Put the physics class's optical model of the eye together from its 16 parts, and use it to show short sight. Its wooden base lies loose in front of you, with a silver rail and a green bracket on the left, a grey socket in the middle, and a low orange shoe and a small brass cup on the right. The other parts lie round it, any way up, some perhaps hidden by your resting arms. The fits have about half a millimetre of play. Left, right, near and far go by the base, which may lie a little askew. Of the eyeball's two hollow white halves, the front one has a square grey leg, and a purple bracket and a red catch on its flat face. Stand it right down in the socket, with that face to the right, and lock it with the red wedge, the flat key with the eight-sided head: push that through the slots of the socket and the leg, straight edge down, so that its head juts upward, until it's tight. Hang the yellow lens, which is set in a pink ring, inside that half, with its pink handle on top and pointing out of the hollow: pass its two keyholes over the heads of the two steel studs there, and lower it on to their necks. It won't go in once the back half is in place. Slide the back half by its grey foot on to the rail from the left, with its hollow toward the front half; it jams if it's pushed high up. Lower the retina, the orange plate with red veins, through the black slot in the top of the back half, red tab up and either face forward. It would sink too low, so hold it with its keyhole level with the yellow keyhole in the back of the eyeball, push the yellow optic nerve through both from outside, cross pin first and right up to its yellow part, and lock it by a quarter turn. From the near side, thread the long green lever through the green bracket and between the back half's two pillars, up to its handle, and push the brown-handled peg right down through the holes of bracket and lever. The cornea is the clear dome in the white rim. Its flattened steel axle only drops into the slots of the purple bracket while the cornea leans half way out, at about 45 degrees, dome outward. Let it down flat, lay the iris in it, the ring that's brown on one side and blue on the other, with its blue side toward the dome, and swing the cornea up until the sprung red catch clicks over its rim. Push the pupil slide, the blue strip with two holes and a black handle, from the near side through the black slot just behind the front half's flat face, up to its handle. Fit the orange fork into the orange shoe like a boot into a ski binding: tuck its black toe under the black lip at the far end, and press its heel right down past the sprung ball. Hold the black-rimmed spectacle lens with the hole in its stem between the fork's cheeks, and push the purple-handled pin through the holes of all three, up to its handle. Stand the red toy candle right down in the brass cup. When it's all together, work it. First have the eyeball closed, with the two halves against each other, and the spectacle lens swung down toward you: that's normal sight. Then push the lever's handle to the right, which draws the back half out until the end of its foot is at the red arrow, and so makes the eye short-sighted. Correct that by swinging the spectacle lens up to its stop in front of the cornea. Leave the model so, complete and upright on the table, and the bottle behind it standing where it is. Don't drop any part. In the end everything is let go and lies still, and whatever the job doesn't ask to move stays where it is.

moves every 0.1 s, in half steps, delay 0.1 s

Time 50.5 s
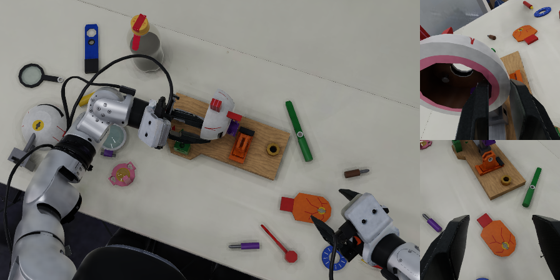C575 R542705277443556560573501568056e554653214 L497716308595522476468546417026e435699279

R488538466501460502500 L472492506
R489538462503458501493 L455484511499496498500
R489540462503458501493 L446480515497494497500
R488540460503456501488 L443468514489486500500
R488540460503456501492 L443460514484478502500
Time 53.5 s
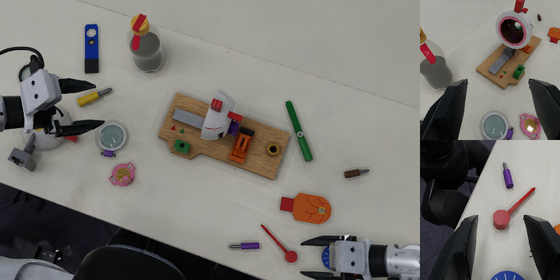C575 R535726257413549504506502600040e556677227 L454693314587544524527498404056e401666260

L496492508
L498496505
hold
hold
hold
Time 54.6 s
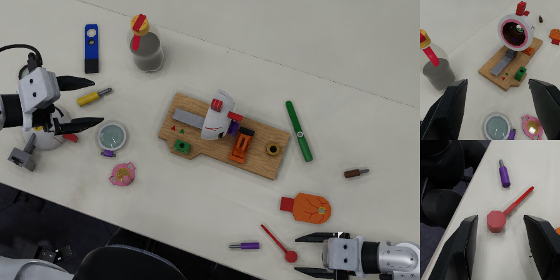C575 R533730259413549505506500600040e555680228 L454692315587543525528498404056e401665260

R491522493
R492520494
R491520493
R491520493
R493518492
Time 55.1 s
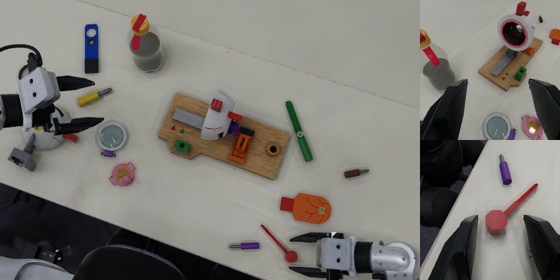C575 R531733259413549505506500600040e554682229 L454692315587543525528498404056e401665260

R495512493497498499489
R497508492497498499489
R497506491496498499493
R497506492
R499506492
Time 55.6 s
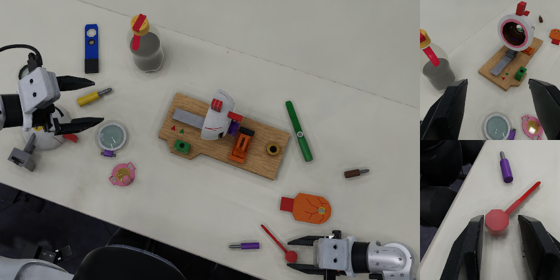C575 R531734259413550505506500600029e554683229 L454692315587543525528498404056e401665260

R500504494
R499502496498498501471
R499502498500500500471
R500502500500500500481
R500502500500500500482
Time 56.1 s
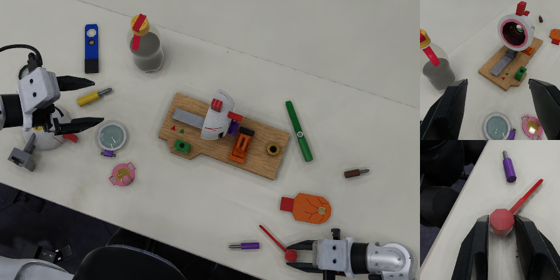C575 R531734258413549504505501600019e554683229 L454692315587543525528498404056e401665260

R499502498500500500482
hold
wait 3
R499486498
R499472498
R491456503500504500490
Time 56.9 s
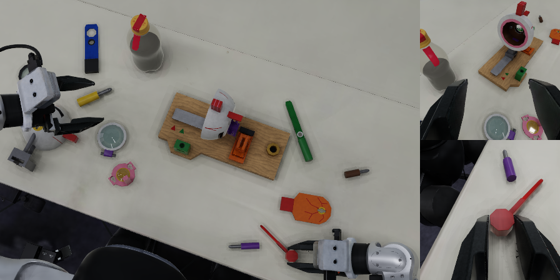C575 R532731258414551505507501600019e555678227 L454692315587543525528498404056e401665260

R480448516502510499490
R461454527501522497490
R445462536503532497490
R436474542503536497490
R433478545505538496490
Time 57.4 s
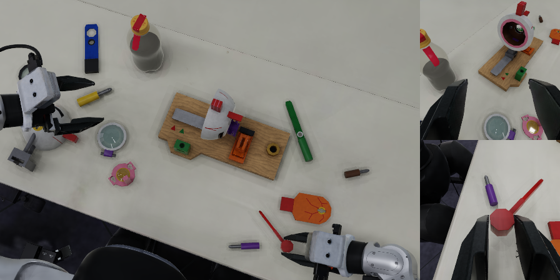C575 R526724264418554522525499597019e557668223 L454692315587543525528498404056e401665260

R434486547505540496490
R436492546504540494490
R436496546504540494490
R437496545506542492490
R437494545506542494490
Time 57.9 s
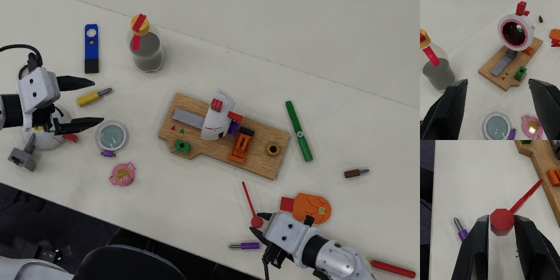C575 R513723274433557548554494584019e557665223 L454692315587543525528498404056e401665260

R437492545506540494490
R438492547506542494490
R440492547506542494490
R443502543504542494490
R453510540504538494490
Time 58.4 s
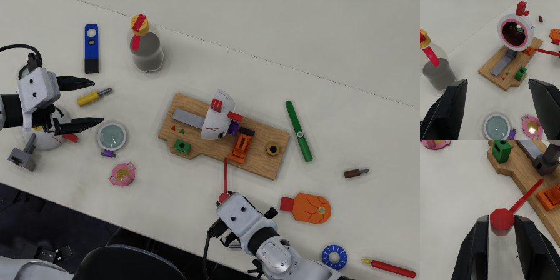C575 R499724285456558569579487560019e555675234 L454692315587543525528498404056e401665260

R468508530504528494490
R480508528504524494490
R483508525504522494490e470546523
R478508522504518499490e467546520
R486504520504516499490
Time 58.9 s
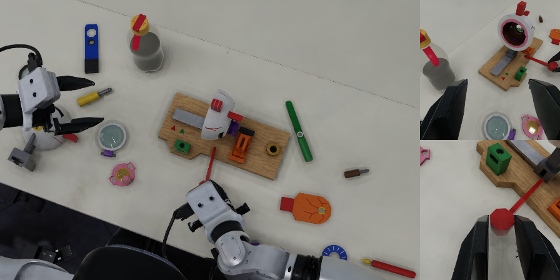C575 R494728289470559575587484547019e548686242 L454692315587543525528498404056e401665260

R488500519506512498490
R486498514504508501490
R490498514503506501490
R491496516503506501490
R490496519503506503490
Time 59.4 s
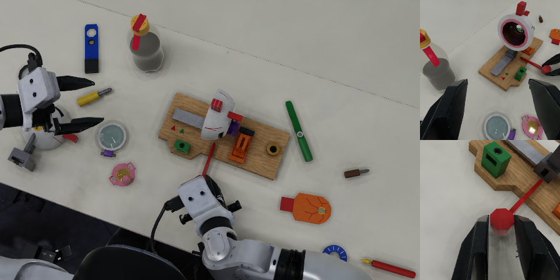C575 R492730292477558578590481540019e544691245 L454692315587543525528498404056e401665260

R489492517503504503490
R492490513
R492488507
R491488505
R491488505
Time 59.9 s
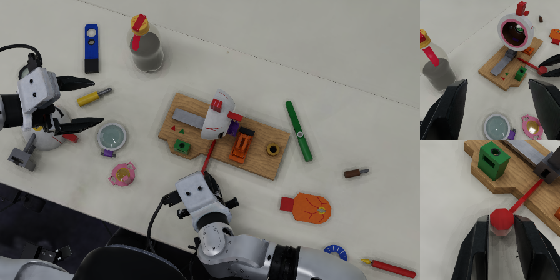C575 R492731293479558578590481538019e543692246 L454692315587543525528498404056e401665260

R491486505
R493488505
R494490502
R496494499
R496496501
hold
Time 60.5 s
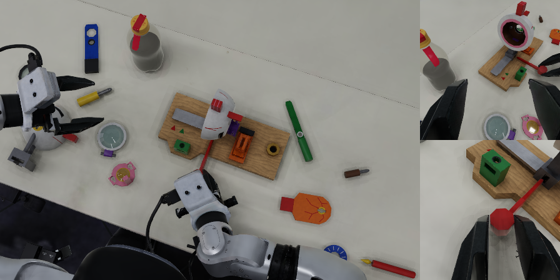C575 R491729294478557579590482539019e543692246 L454692315587543525528498404056e401665260

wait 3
R504502501501500502490
R506504500
R506504500
R504504499
R506504498
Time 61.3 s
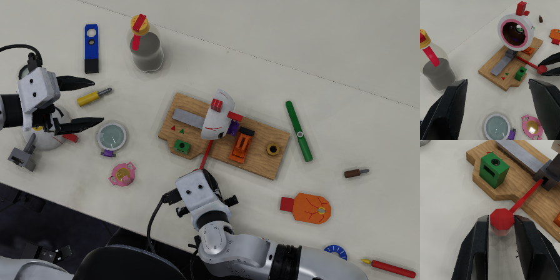C575 R492729294477557579591483539019e543691245 L454692315587543525528498404056e401665260

R506504498
R504504499
hold
hold
hold
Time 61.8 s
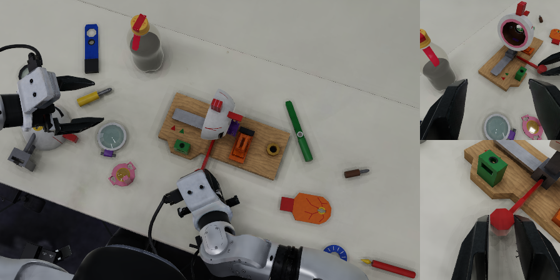C575 R492730294477557579591483539019e543691245 L454692315587543525528498404056e401665260

hold
R499500503503498503490
R499498504506498504490
R499498504506500504490
R499498504
hold
R499498504
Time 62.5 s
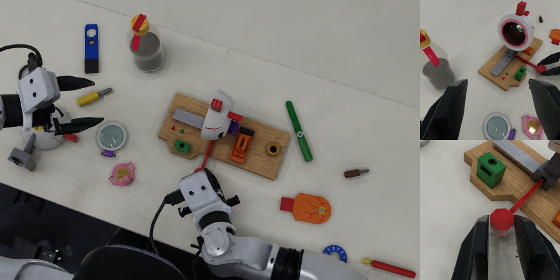C575 R492730295476554580591483538019e544692244 L454692315587543525528498404056e401665260

R500498506
R501498510
R503496514
R504494518
R503494514
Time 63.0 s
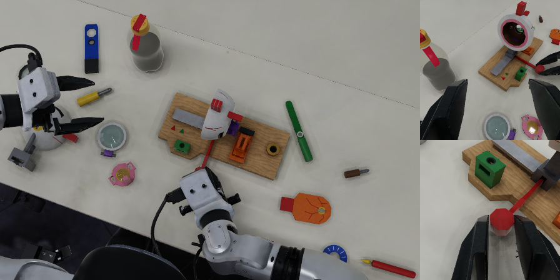C575 R493730296476554580591483539019e544692244 L454692315587543525528498404056e401665260

R503494509
R500500500500500500490
hold
hold
hold
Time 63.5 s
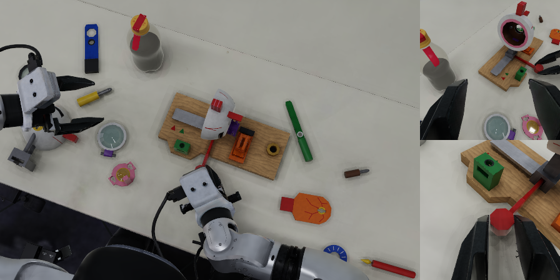C575 R493730296475555580591483539019e544691245 L454692315587543525528498404056e401665260

R499498496
R495498493499500503490
R495496493
R496496495
R499498498
R501498502
R501498504
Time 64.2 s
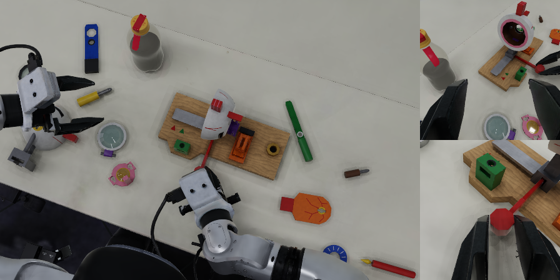C575 R492730295475554580591484539019e544691244 L454692315587543525528498404056e401665260

R502498506
R505498507
R506498506
R503498508
R500498506
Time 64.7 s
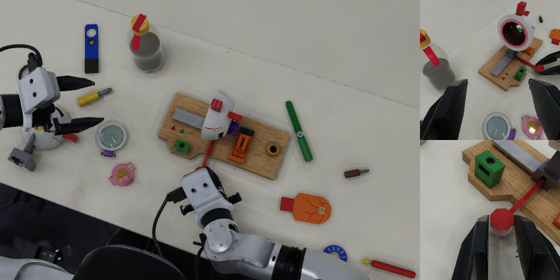C575 R493730296474555580590485540019e544691244 L454692315587543525528498404056e401665260

R498496507
R498496505
R499494504
R499492504
R499492504
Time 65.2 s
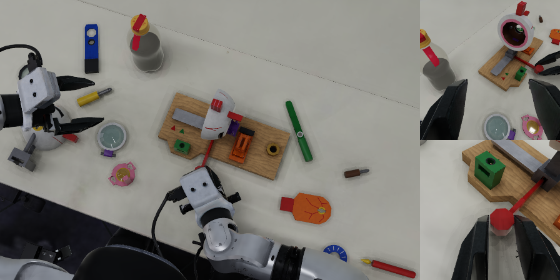C575 R492730296475555580591484539019e544691245 L454692315587543525528498404056e401665260

R501490504
R503492503
R503494503
R503496503
R503498503
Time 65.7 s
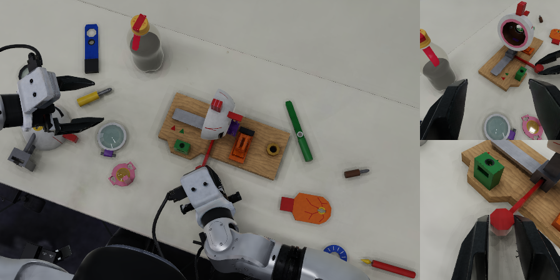C575 R493730296474555580590485540019e544691245 L454692315587543525528498404056e401665260

R502496506
R501496510
R501496510
R501496508
R503496508
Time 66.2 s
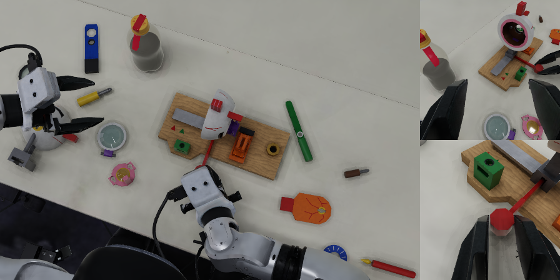C575 R493730296474555579590485540019e544691245 L454692315587543525528498404056e401665260

R503494508
R503494508
R503494508
R503496508
R503496508
R503494508
R503494508
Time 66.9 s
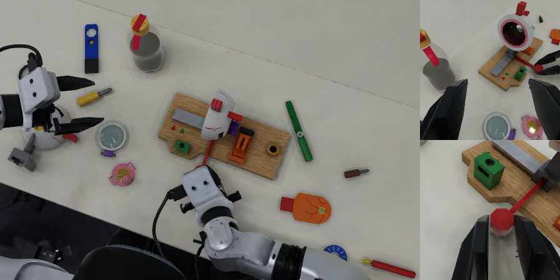C575 R492730296474555579590485540019e544691245 L454692315587543525528498404056e401665260

R501496502503500501490
R499498496
R498496494503500503490
R497494491
R497496492
R498498494
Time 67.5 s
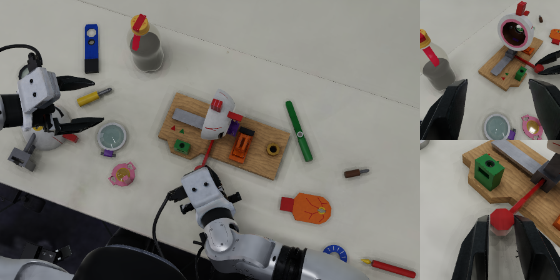C575 R492730296474554580591486539019e544691244 L454692315587543525528498404056e401665260

R499498498
R500498500
R499498504
R502498506
R504498505
R504498505
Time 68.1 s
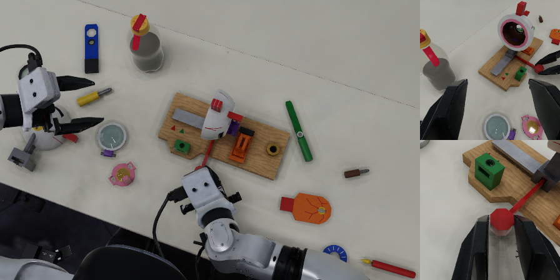C575 R492730296473554580591486540019e544691244 L454692315587543525528498404056e401665260

R502498506
R501500504
R499498504
R498496505
R498494505
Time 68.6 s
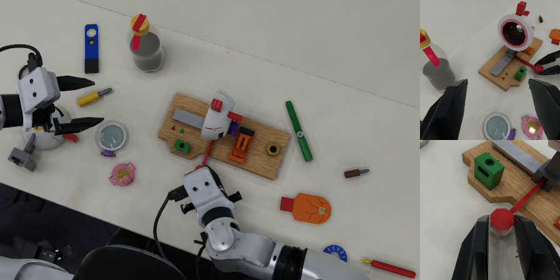C575 R492730296473554580591486540019e544691244 L454692315587543525528498404056e401665260

R497492503
R499492503
R501490502
R503492501
R504492501
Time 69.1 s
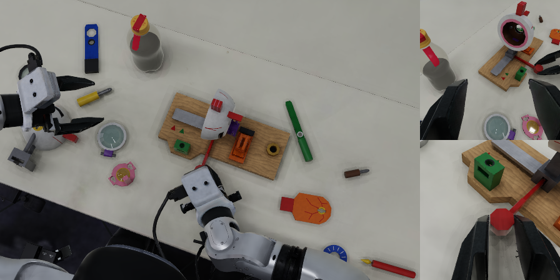C575 R492730296473554580591486540019e544691244 L454692315587543525528498404056e401665260

R503496501
R503498501
R502498506
R501498510
R503498508
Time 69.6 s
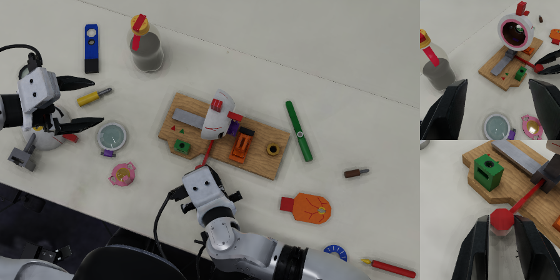C575 R492730296473554579591487540019e544691244 L454692315587543525528498404056e401665260

R503496508
R503496508
R503496508
R503496508
R503496508
R503496508
R503494508
R503494508
R502494506
R505496507499498498490
R505496507497498497490
R505496507
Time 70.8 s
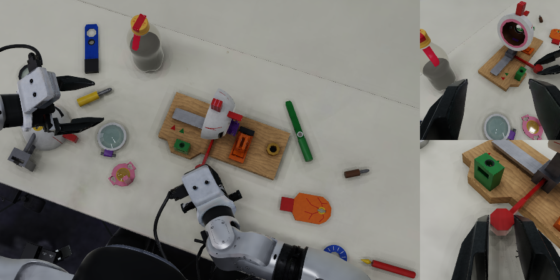C575 R493730297472556578590486542019e544691245 L454692315587543525528498404056e401665260

R504496505
R504496505
R504496505
R504496505
R504496505
R504496505
R504496505
R500496500
R498496494501500502490
R494496489
R493498486499502503490
R493498487
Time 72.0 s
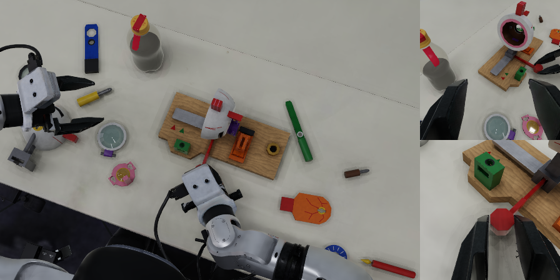C575 R493730296473556578590486541019e545690245 L454692315587543525528498404056e401665260

R493498492
R494500494
R494500494
R495500493
R495500493
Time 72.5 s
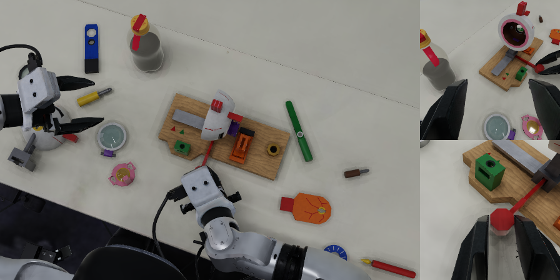C575 R492730296473556578591487540019e544691245 L454692315587543525528498404056e401665260

R496500495
R499502496
R499504498
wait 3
L514518504503506503500
L528536507507510508500
L539564509507512514500
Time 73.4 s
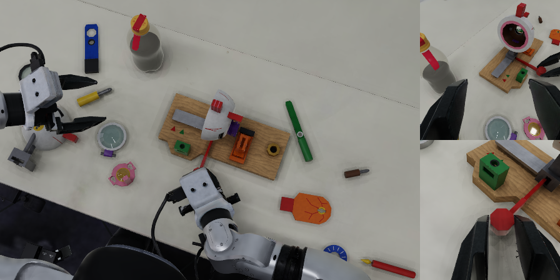C575 R492730295473556578590488541019e544691244 L458692317588542523524505403056e402668262

L540590505502512518500
L534588501498510520500
L533582503503510520500
L538576506507512519500
L536566506508512516500
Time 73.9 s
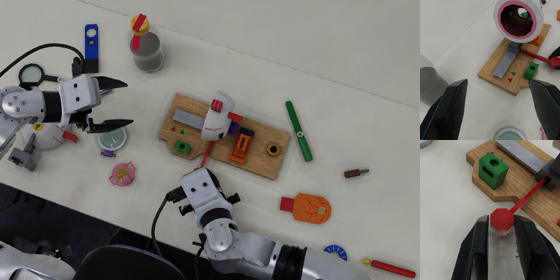C575 R492730295473556578590488541019e544691245 L467707319585550518514511402056e406677269

L532562508506512517500
L530556506507510514500
L532552506507510513500
L525544504506510511500
L518526502505508507500
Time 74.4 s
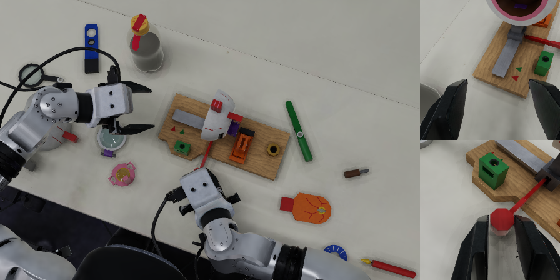C575 R492730295473556578590488541019e544691244 L473717320581556515507516402056e411684274

L515520501504506505500
L516516498504506505500
L521514499504506505500
L517514500504506505500
L517514500503506503500
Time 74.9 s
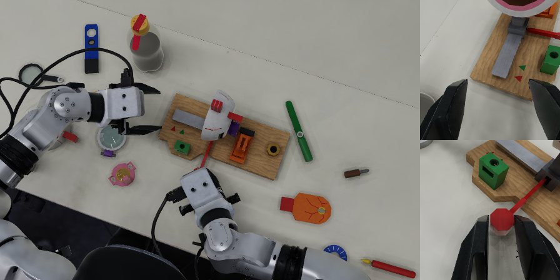C575 R492730295473556578590488541019e544691244 L475721321580559514503518402056e414686276

L515514501503506503500
L517512500503506503500
L515506499
L511502496
L508500497
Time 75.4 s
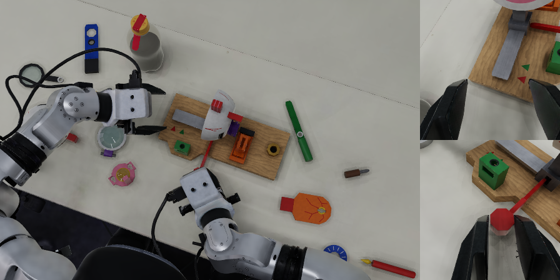C575 R492730295473556578590487541019e544691244 L477724321579560513502519402056e416687277

L508498497
L508498497
L509496495
L507496495
L506498498
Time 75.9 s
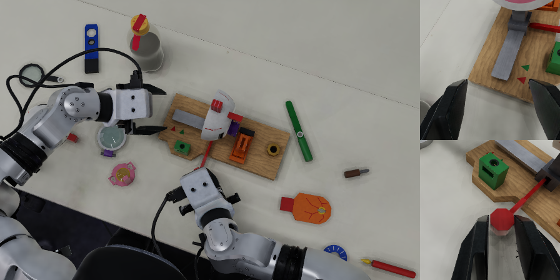C575 R492730295473556578590487541019e544691244 L477723321579560513501520402056e416687277

hold
hold
hold
hold
R499498498497500497490
R499498498494500494490
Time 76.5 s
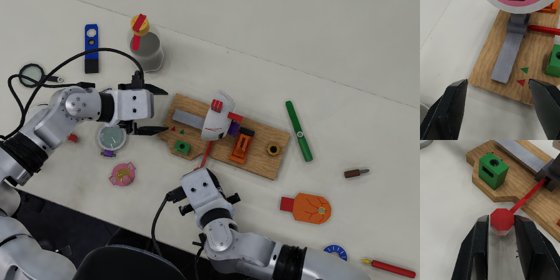C575 R492730295473556578590487541019e544691245 L478723321579560513501520402056e416687277

R497498499488500489490
R496494499487500488490
R499496498490500489490
R504498499490502491490
R504496501494502494490
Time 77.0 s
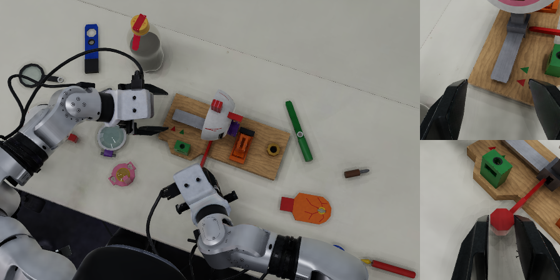C575 R492730294478564574589483542019e543689249 L478723321579560513500520402056e416687277

R503494501
R503496503
R501496504
R503496508
R503496509
R505498513
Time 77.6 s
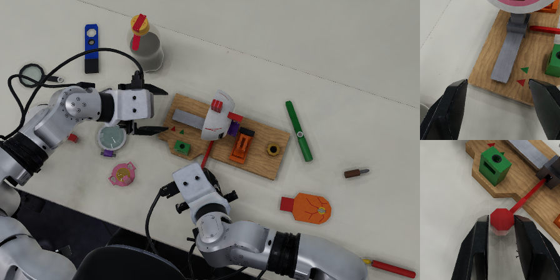C575 R492730295479566573589482542019e542689250 L478723321579560513500520402056e416687277

R508498516
R507498514
R506496511
R500500500500500500490
hold
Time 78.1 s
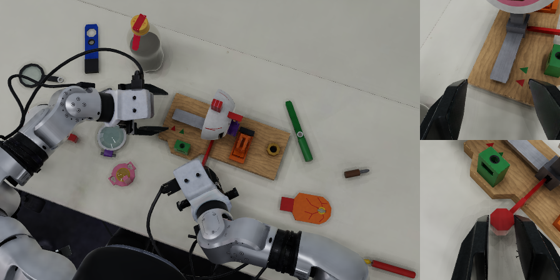C575 R492730295479566572589483542019e543688249 L478723321579560513500520402056e416687277

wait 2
R502502499503500503490
R501504497508498506490
R503502497511498507490
R502500495513496506490
R501496496508498504490
R497492499505498502490
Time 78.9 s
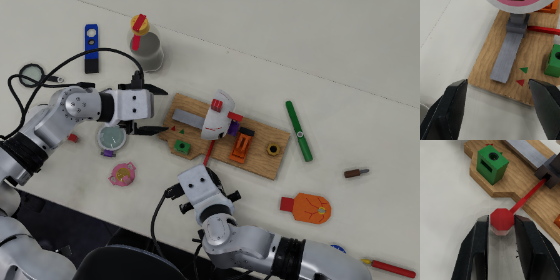C575 R493731295475561575589484542019e544689247 L478723321579560513500520402056e416687277

R496492499
R498494501
R499494504
R500496506
R502494512
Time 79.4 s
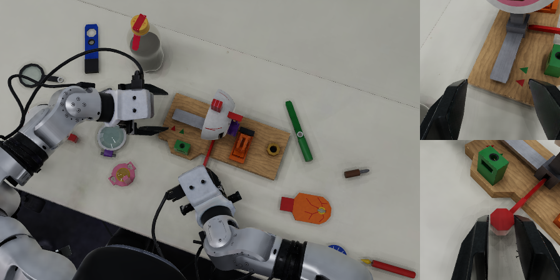C575 R492730295474561575589484543019e544689246 L478723321579560513500520402056e416687277

R506496517
R505496513
R503496509
R503494508
R500500500500500500490
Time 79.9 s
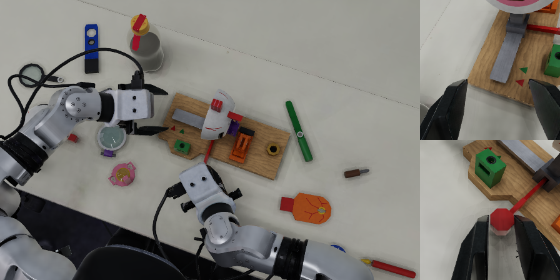C575 R493730296474561575589484543019e544689246 L478723321579560513500520402056e416687277

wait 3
R499500498501500504490
R496498495503502509490
R496496495504502511490
R495494493505502513490
R496494495503500509490
